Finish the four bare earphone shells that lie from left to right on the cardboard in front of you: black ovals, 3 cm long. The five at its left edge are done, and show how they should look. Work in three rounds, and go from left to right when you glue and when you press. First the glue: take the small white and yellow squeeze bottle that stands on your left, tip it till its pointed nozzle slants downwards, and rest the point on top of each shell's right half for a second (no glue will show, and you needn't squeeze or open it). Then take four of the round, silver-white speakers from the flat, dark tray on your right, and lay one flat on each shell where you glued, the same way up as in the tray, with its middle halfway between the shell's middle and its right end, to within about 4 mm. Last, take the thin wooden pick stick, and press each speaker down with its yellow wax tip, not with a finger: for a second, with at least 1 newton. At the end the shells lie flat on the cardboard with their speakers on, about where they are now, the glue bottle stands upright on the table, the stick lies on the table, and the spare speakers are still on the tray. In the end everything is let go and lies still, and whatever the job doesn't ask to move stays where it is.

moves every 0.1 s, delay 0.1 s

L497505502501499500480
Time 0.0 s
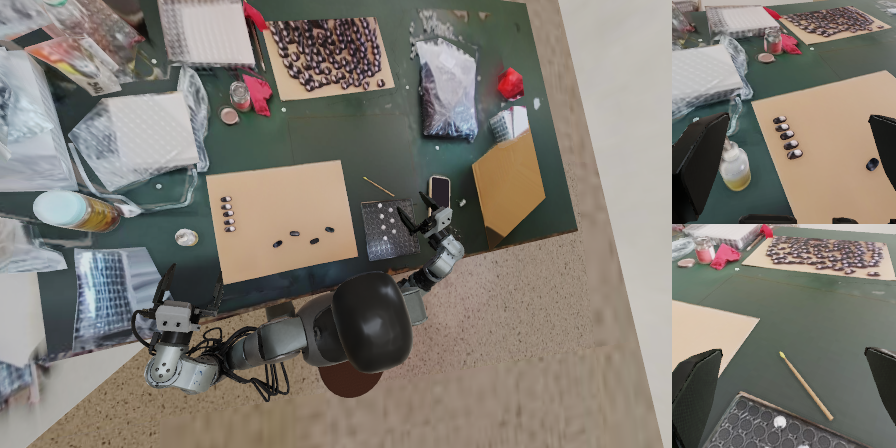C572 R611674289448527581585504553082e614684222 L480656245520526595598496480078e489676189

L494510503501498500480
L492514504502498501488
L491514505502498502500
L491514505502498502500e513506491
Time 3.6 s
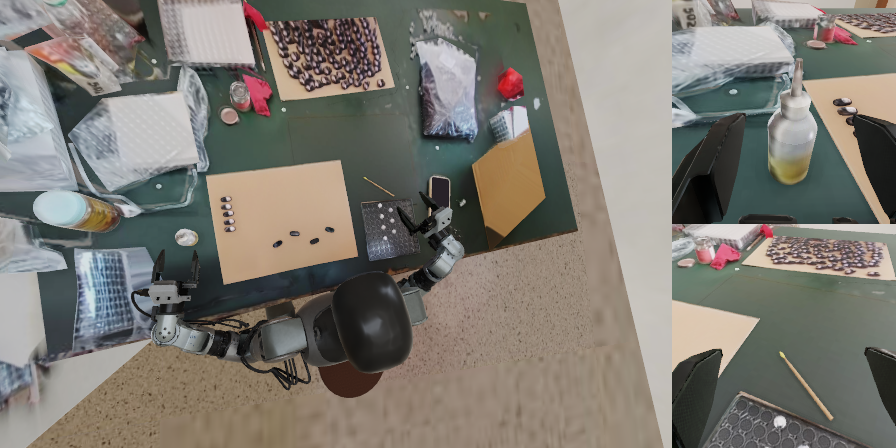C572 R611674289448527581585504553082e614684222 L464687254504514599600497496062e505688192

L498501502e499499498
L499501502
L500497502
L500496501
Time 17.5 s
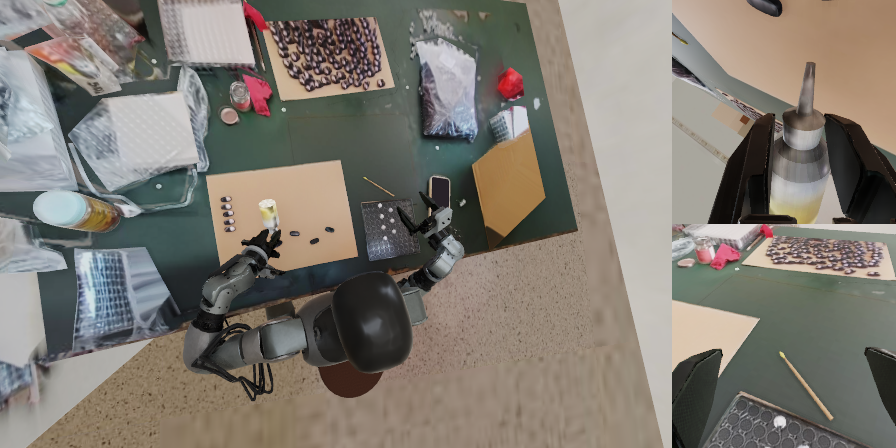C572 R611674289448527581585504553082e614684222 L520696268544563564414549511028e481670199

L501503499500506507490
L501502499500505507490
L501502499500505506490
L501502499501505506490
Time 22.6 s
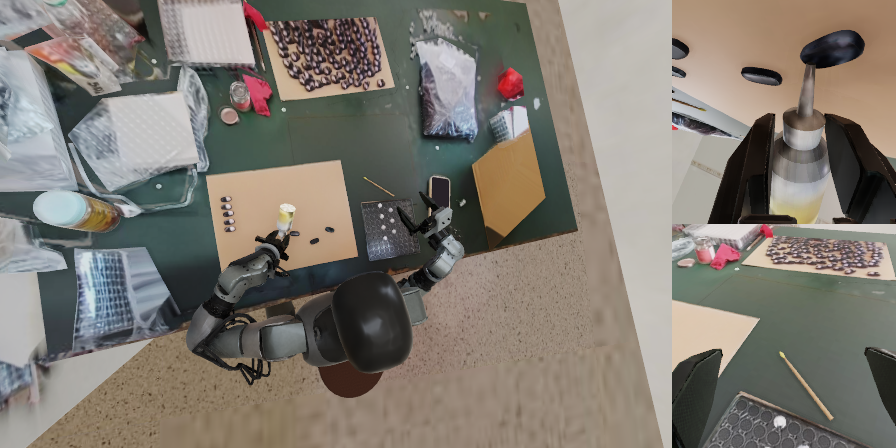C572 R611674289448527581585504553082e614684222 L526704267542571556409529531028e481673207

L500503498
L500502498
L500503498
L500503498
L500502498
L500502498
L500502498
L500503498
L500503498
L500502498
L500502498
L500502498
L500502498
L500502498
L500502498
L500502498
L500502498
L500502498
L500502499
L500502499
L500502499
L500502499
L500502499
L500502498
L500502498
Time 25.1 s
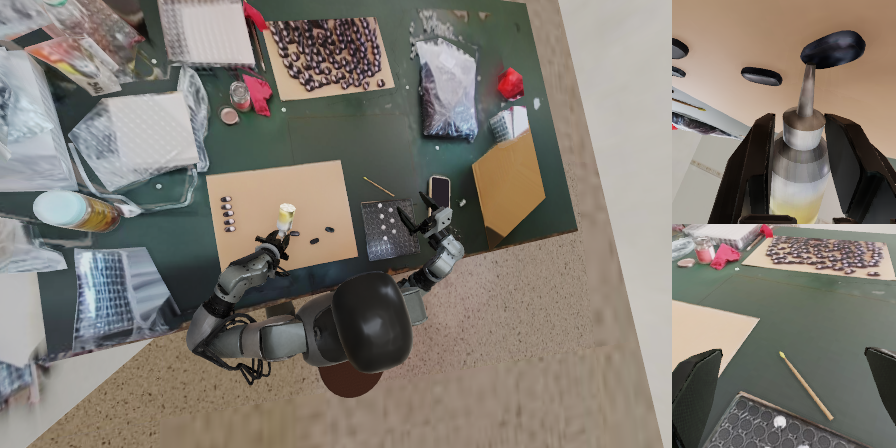C572 R611674289448527581585504553082e614684222 L526704267542571556409529531028e481673207

L500502498
L500502498
L500502498
L500502498
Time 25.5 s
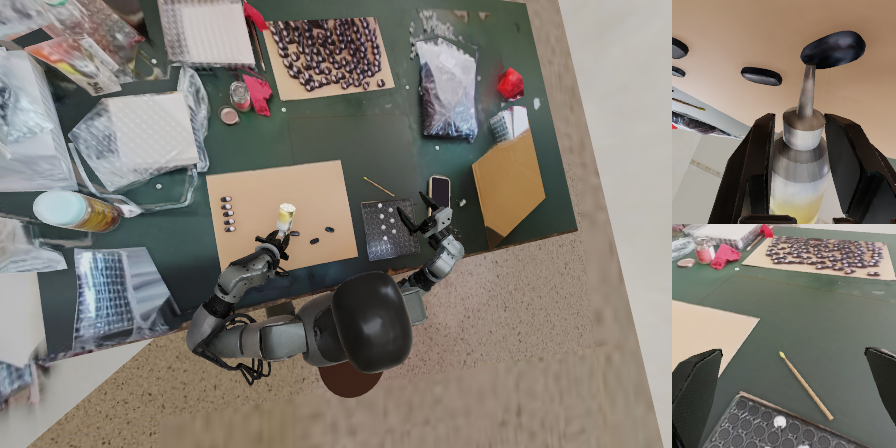C572 R611674289448527581585504553082e614684222 L526704267542571557409529530028e481673206

hold
hold
hold
hold
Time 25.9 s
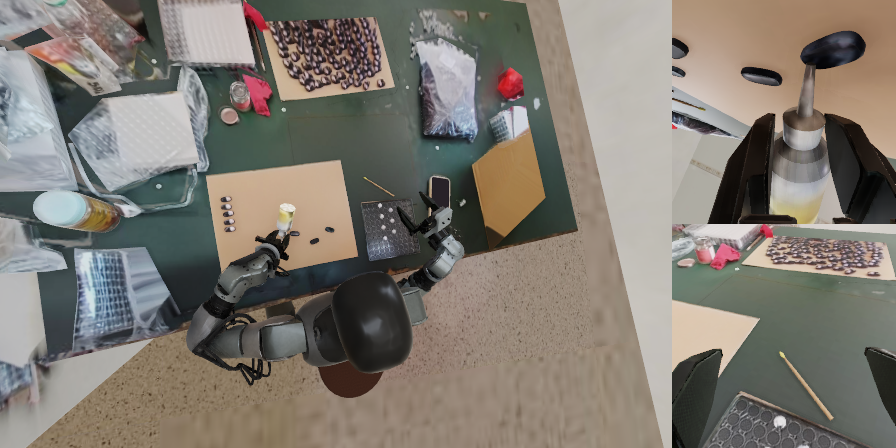C572 R611674289448527581585504553082e614684222 L526704267542571556409529531028e481673207

L500497499
L500493499
L501488499
L501484501
L507483508503500498490
L512486512503499497490
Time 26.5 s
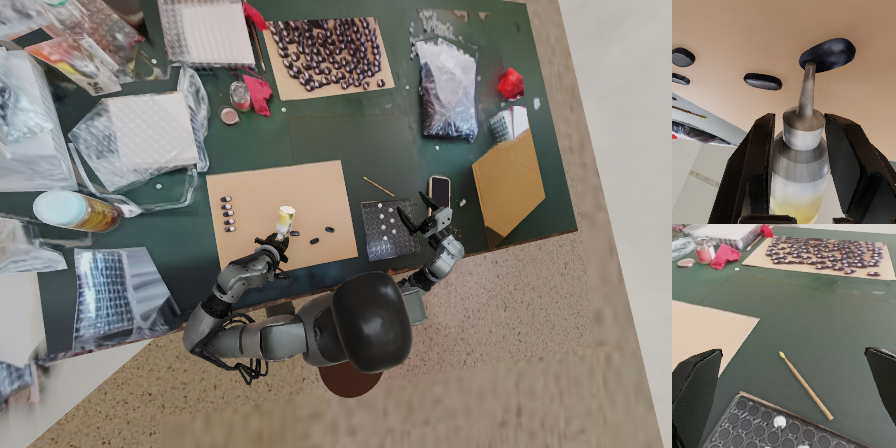C572 R611674289448527581585504553082e614684222 L526702266540574554409527531028e480672208

L515491511503499497490
L514495509501499497490
L513495509501499497490
L512494510501499497490
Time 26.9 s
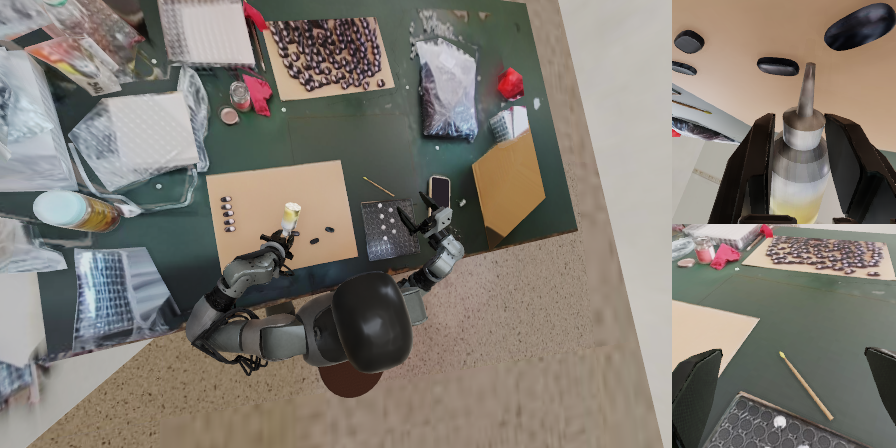C572 R611674289448527581585504553082e614684222 L530701268541574554409526532028e481673212

L511494509501498497490
L511494509502498497490
L510494509502498496490
L508494508502498497490
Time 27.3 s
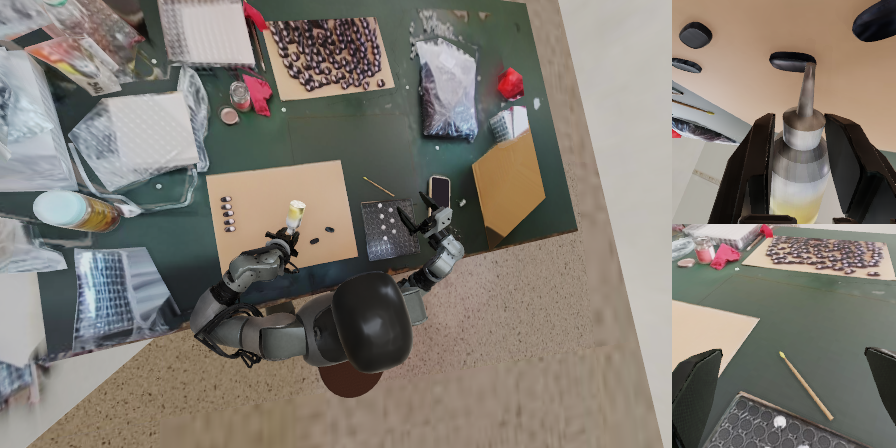C572 R611674289448527581585504553082e614684222 L533702269541574554409527532028e483675216

L506494509502498498490
L507493508502499497490
L508493508502499497490
L507493508502499497490
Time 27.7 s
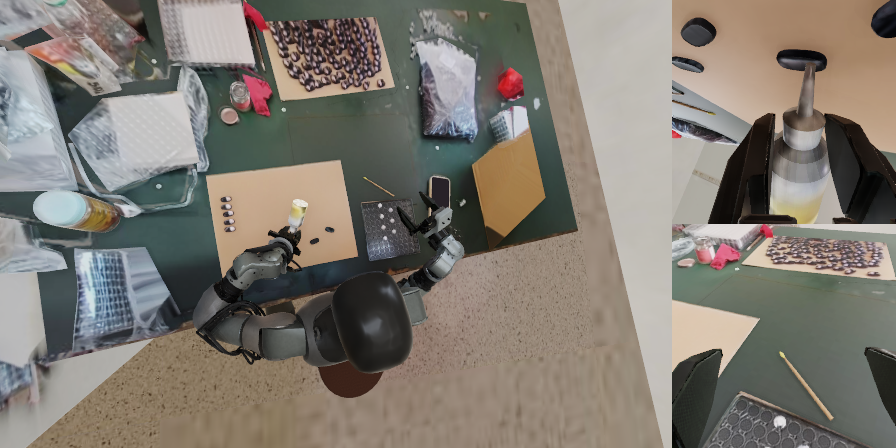C572 R611674289448527581585504553082e614684222 L534702270541574554409527532028e484676217

L508493508502498497490
L507494508502498497490
L508493507502499496490
L507493508502499497490
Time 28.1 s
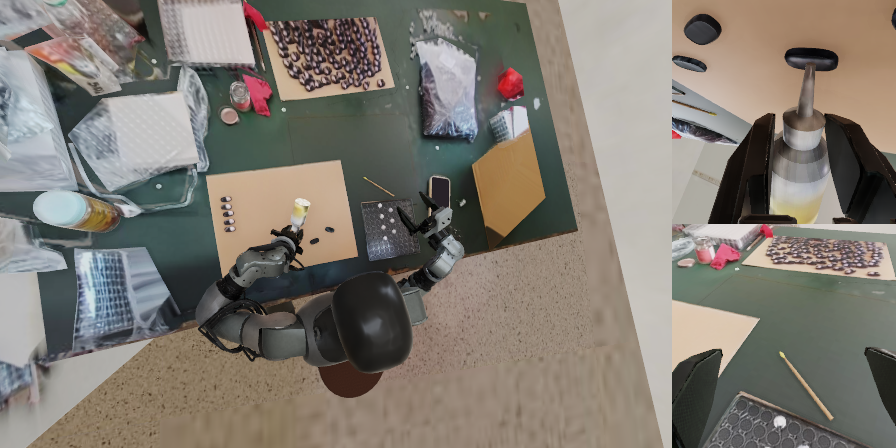C572 R611674289448527581585504553082e614684222 L536702271541574553409527532028e485677219

L506493509503498497490
L506493508503498497490
L505494508503498497490
L505494508502498498490
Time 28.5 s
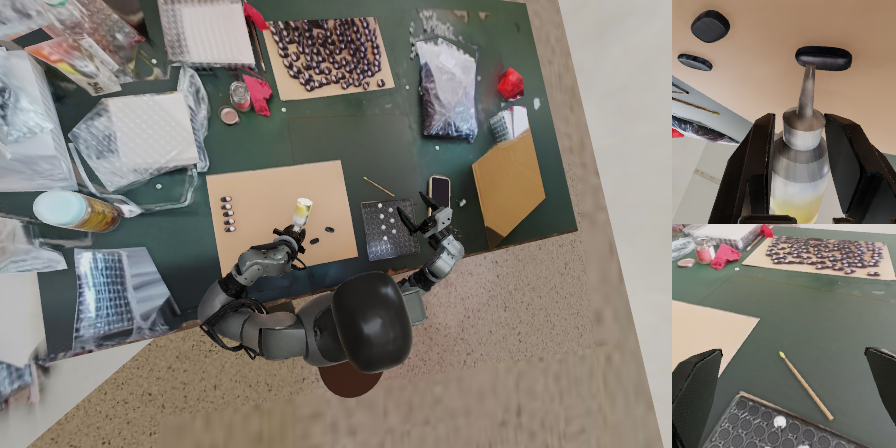C572 R611674289448527581585504553082e614684222 L537702271542574553410528532028e486678220

L505494509502498498490
L506494509502498498490
L505494507502499497490
L503493507503499497490
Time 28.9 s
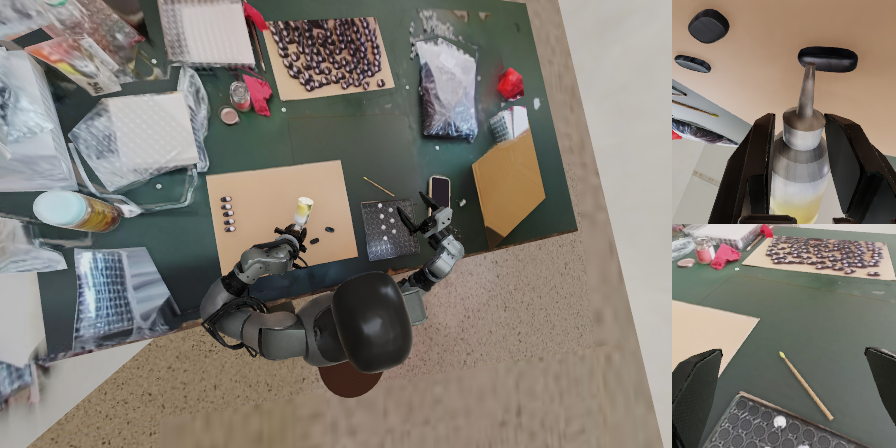C572 R611674289448527581585504553082e614684222 L538703272541574553409528532028e487678221

L502492507503499497490
L501492507503498498490
L501492507503498498490
L501492507503498498490
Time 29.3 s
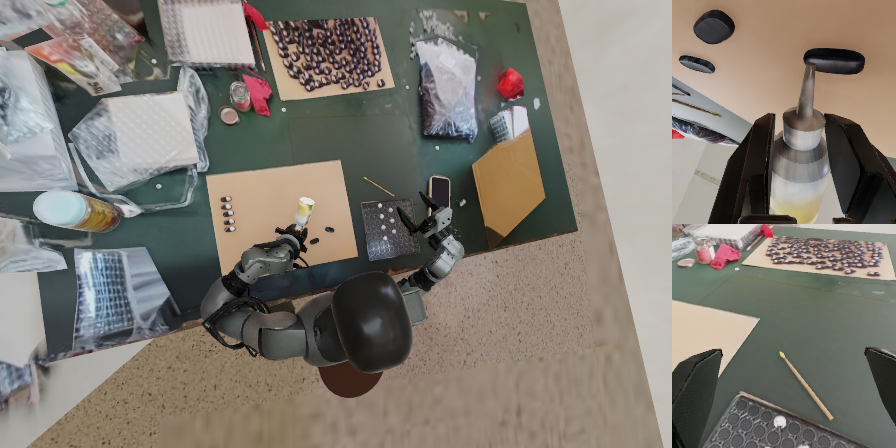C572 R611674289448527581585504553082e614684222 L539703272542574553410528532028e487678221

L501492507503498498490
L502492507503498498490
L502492507503498498490
L502492506503498498490
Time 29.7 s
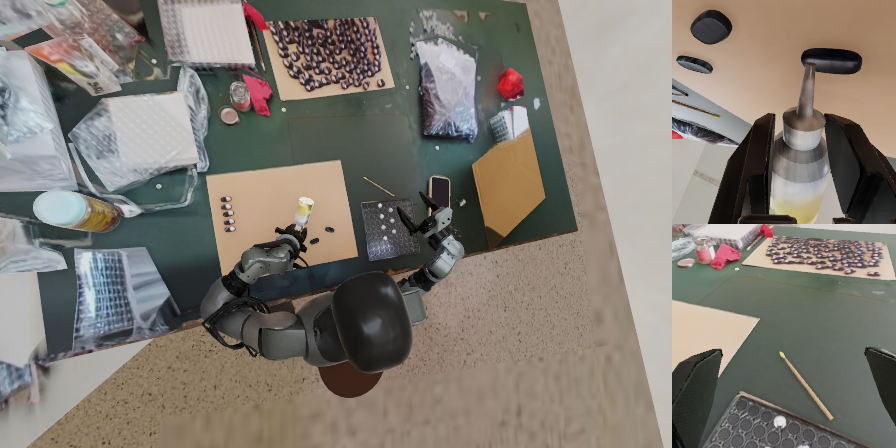C572 R611674289448527581585504553082e614684222 L538703272541574553409528532028e487678221

L502492506503499497490
L503492506503499497490
L503491506503499497490
L502492507503498498490
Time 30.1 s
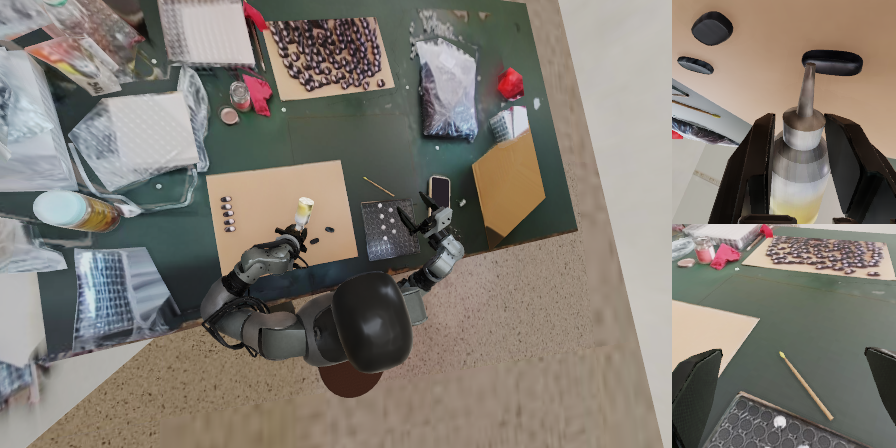C572 R611674289448527581585504553082e614684222 L538703272542574553409528532028e487678220

L502492507503498498490
L502491507503498498490
L503491506503499497490
L503491506503499497490
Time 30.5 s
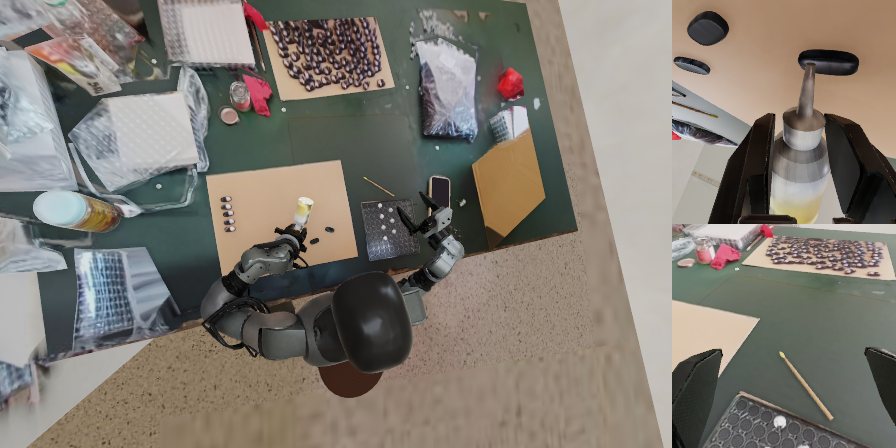C572 R611674289448527581585504553082e614684222 L538703272540574553409527531028e487678221

L503491506503499497490
L502491507503499498490
L502491507503499498490
L502492506503499498490
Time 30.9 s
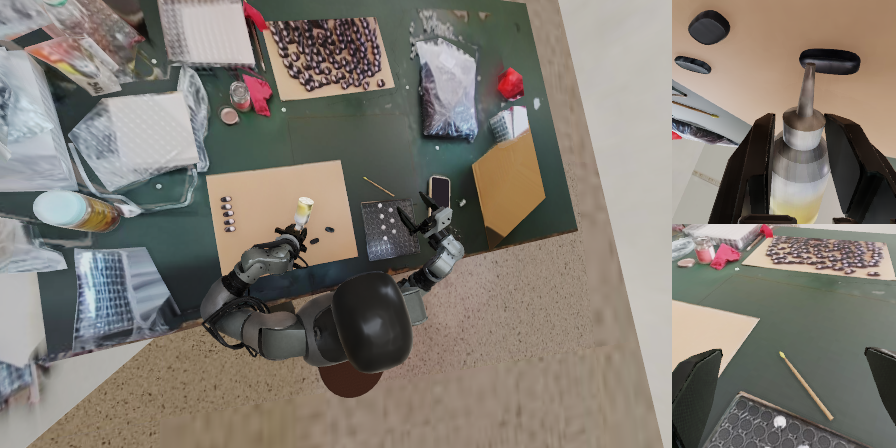C572 R611674289448527581585504553082e614684222 L538703272541574554409527532028e487678221

L502493506502499497490
L502492506502498497490
L502492506503498498490
L502492506503498498490
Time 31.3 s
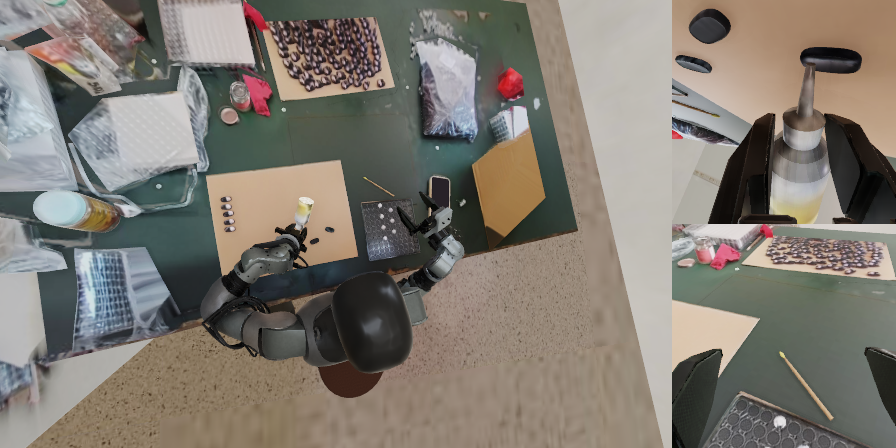C572 R611674289448527581585504553082e614684222 L538703272541574553409527532028e487678221

L503492506503499497490
L503493506503499497490
L503494507503499497490
L502496508503498498490
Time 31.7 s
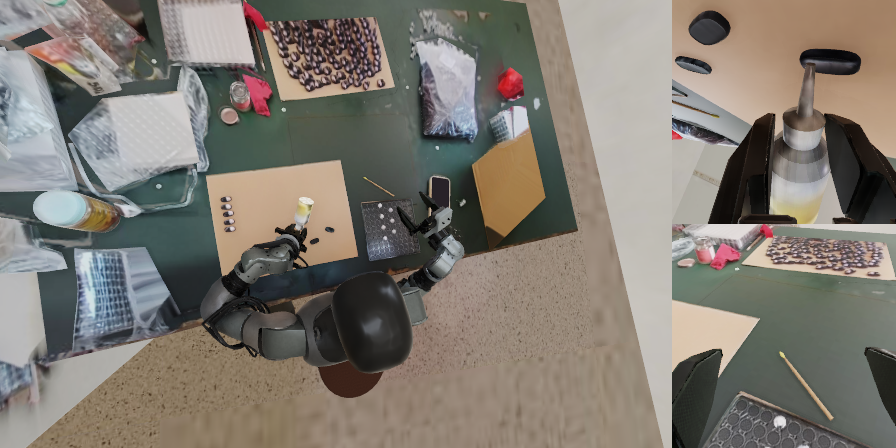C572 R611674289448527581585504553082e614684222 L538704272541574553409527532028e487678221

L503497508502499497490
L503498507502499497490
L502496506502499498490
L502497506502498498490
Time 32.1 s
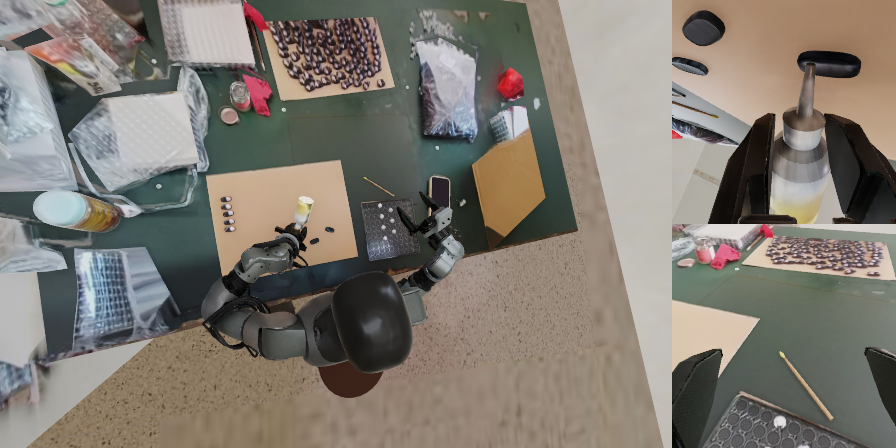C572 R611674289448527581585504553082e614684222 L539704273542573554410528532028e487679220

L501498506502498498490
L501499506502498498490
L501498505
L501498504
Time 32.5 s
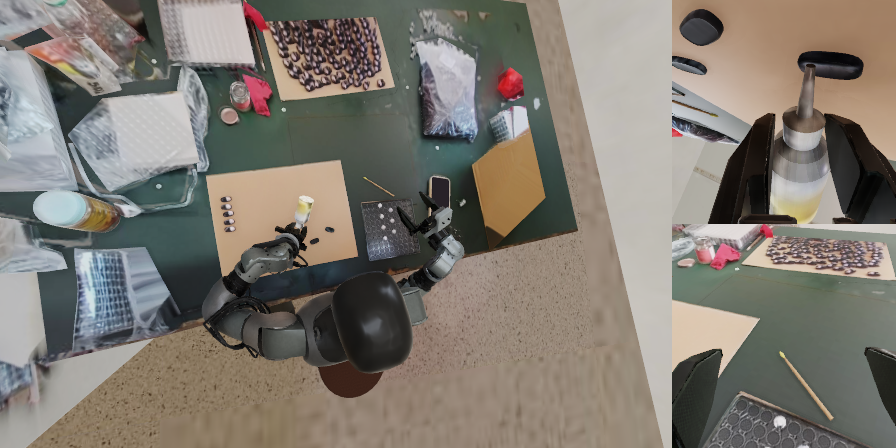C572 R611674289448527581585504553082e614684222 L539705273542573554410529532028e487679220

L501497504
L501497504
L501497504
L501497504
L501497504
L501497504
L501497504
L501497504
L501497504
L501497503
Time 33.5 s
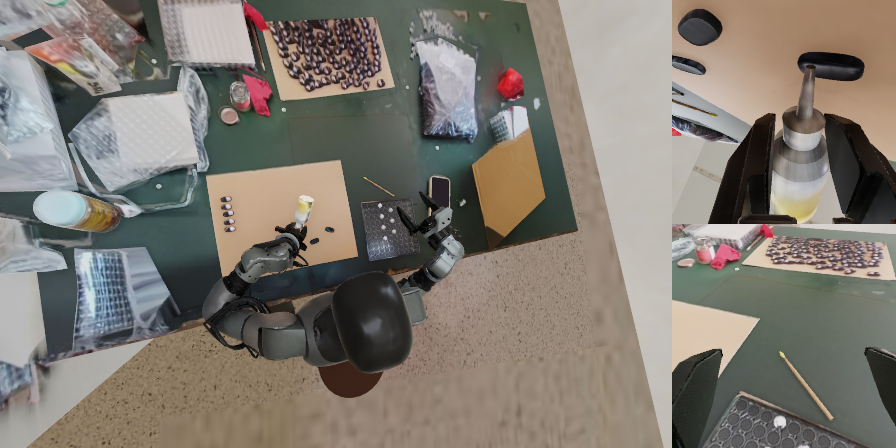C572 R611674289448527581585504553082e614684222 L539705273542573554410529532028e488679220

L500497503
L500497502
L500497502
L500497503
L500497502
L500497502
L500497502
L500497502
L500497502
L500497502
L500497502
L500497502
L501497502
L501497502
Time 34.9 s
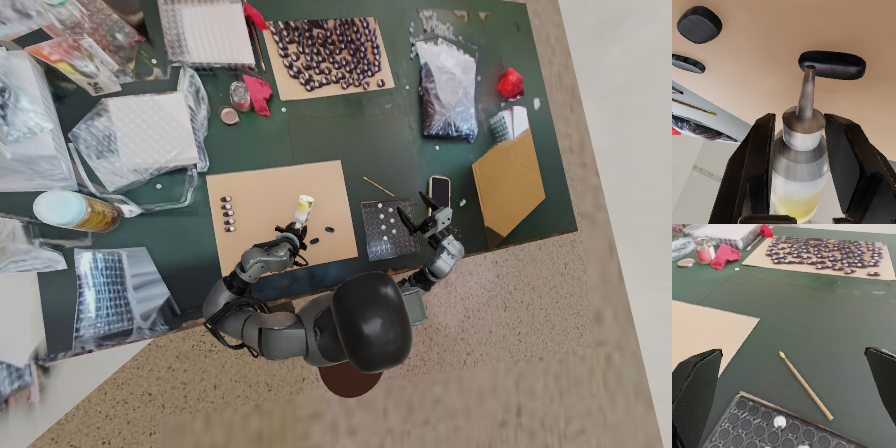C572 R611674289448527581585504553082e614684222 L539705274542572555410529531027e488679220

L500498502
L501498502
L501498502
L501498502
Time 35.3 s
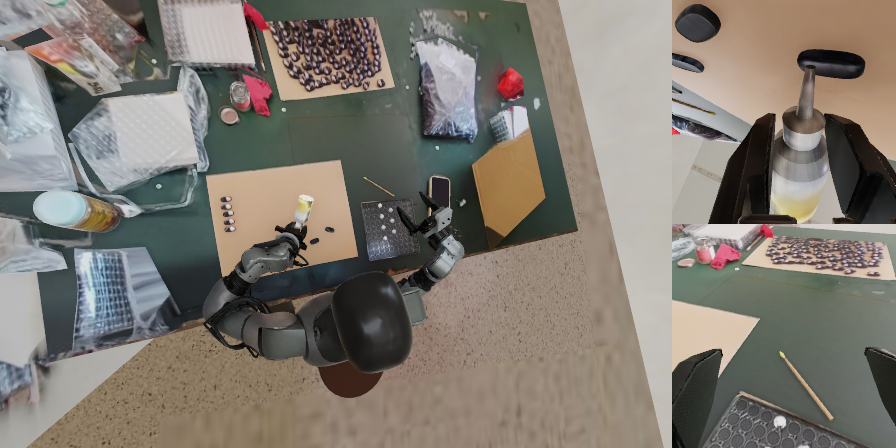C572 R611674289448527581585504553082e614684222 L539705274542572555409529531027e488679220

L501498501
L501498501
L501498501
L501498501
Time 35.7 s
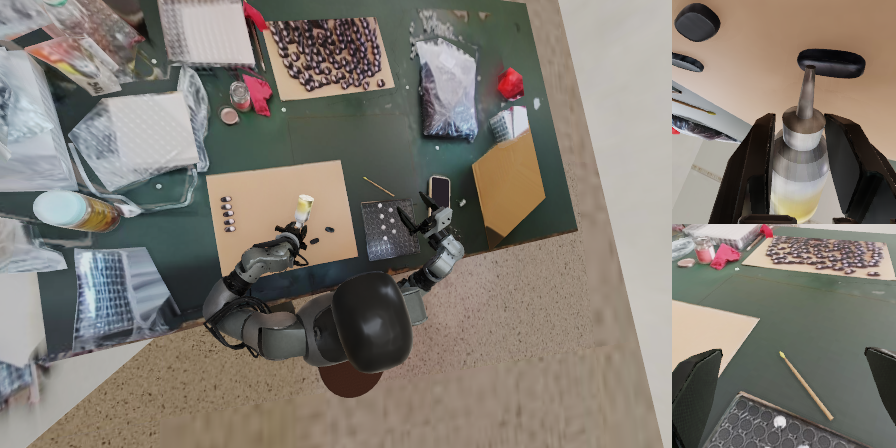C572 R611674289448527581585504553082e614684222 L539705274542572555409529531027e488679220

L501498501
L501498501
L501500501
L500502500
hold
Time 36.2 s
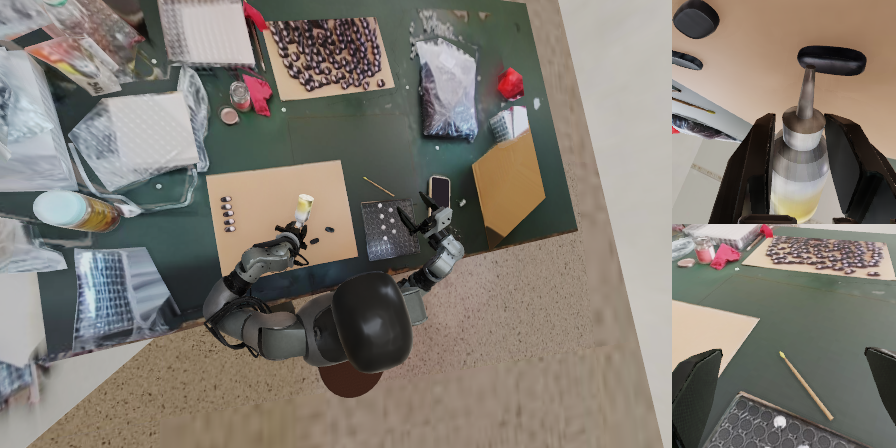C572 R611674289448527581585504553082e614684222 L539705274542572556409529531027e488680220

hold
hold
hold
hold
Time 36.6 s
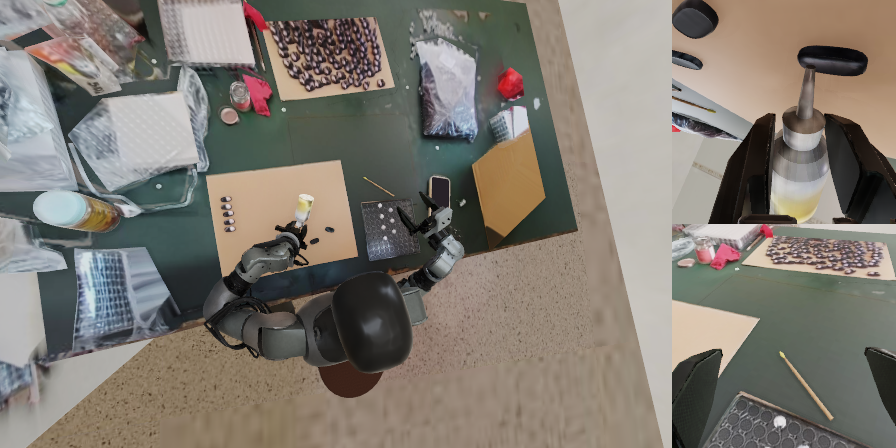C572 R611674289448527581585504553082e614684222 L539705274542571556409529531027e488680220

hold
hold
hold
hold
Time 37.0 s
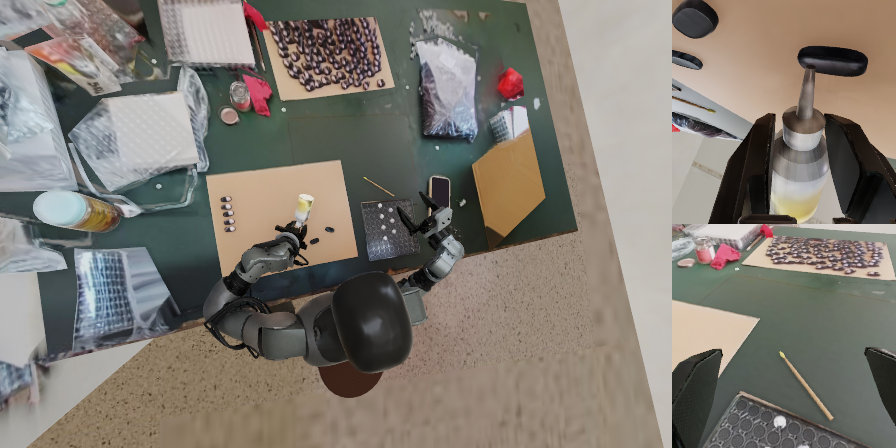C572 R611674289448527581585504553082e614684222 L539705274542571556410529531027e488680220

hold
hold
hold
hold
